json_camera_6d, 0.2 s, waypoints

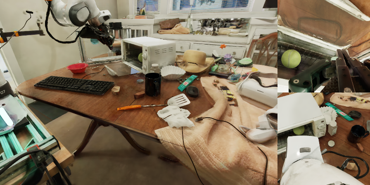R -175 -284 909, 30 54 79, -85 -22 47, 0. Camera 353, -2 -88 -47
{"arm": {"position": [-0.175, -0.284, 0.909], "rotation": [-0.426, 0.815, -0.392, -0.854, -0.221, 0.470], "gripper": 0.000}}

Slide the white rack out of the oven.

{"arm": {"position": [-0.147, -0.297, 0.943], "rotation": [-0.422, 0.840, -0.340, -0.844, -0.227, 0.486], "gripper": 0.000}}
